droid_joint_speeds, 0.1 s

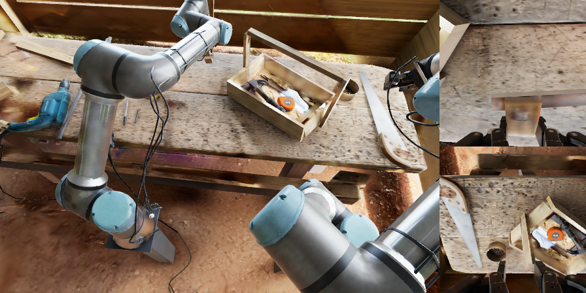R joints 44 -126 109 -95 -69 -41, 380 -424 431, 50 0 -87, 0 100 0, 40. L joints 69 -47 60 -115 -91 -21, 819 182 151, 20 -9 -98, 0 100 -9, 37. Camera -180 44 963, 50 3 -86, 9 -100 2

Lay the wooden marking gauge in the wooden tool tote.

[0.00, 0.00, 0.00, 0.00, 0.00, 0.00, 0.54, 0.02, -0.11, 0.11, 0.00, 0.00, 0.02, 1.00]
